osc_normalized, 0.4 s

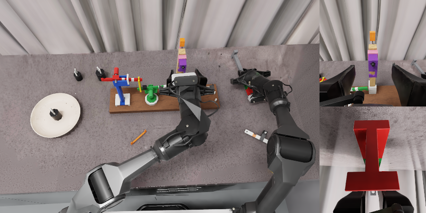R 554 -356 54, 79 14 -60, -21 98 -4, 14. L 408 -78 263, 96 0 -29, 0 -100 -1, 66. Camera 2 9 852, 45 -1 -89, -3 -100 0

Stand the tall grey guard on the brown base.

[-0.060, 0.113, 0.164, -0.334, -0.059, 0.253, 1.00, 0.009, 0.004, -0.113, -0.054, 0.312, -0.224, -0.80]
